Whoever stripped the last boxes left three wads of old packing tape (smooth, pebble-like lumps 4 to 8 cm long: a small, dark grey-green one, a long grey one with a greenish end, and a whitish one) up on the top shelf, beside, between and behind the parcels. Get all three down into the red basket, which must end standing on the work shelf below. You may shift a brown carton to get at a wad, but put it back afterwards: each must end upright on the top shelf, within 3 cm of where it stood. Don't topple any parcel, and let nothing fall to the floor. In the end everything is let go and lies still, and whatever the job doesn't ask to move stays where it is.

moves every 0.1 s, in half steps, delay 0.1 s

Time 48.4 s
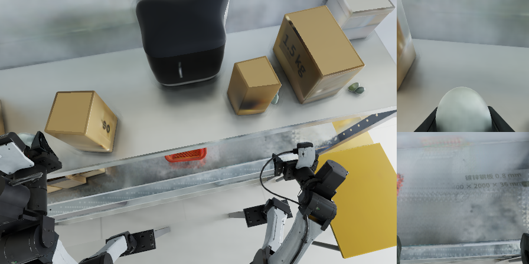C569 R575696302481554582598508517098 L395627294464520591593499537036

L529516451493494496490
L527516459493496496490
L521518466495494497490
L517514465496494497490
L515512466496494499490
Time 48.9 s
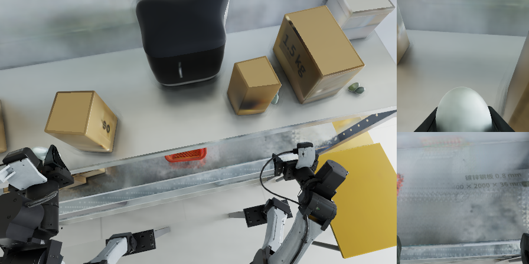C569 R575696302481554582598508517098 L403629287466523591594499535036

L513512468496494499490
L513516474496494499490
L514516472496496499490
L517520467496496499490
L519522465496496499490
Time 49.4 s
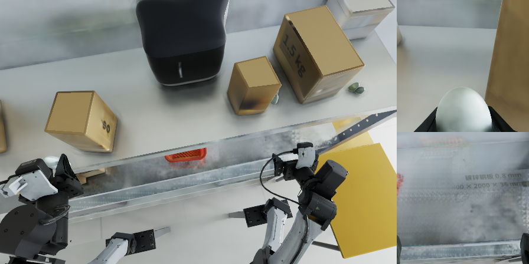C569 R575696302481554582598508517098 L410630281470523592595500531036

L525530466496498501490
L523536466496496501490
L521544468497496504490
L515546468502494502490
L521564478503494505490
